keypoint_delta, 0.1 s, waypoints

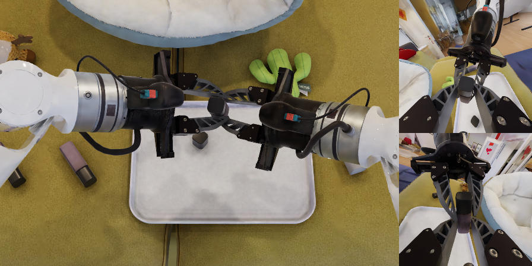R 38 758 405, -84 38 38, 23 -40 89, 24. L 26 731 396, 87 45 19, 2 34 -94, 26. Camera 895, 0 90 44, 100 0 0

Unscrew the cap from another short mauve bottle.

R496509483507481542509491514 L501506486502483539494495511
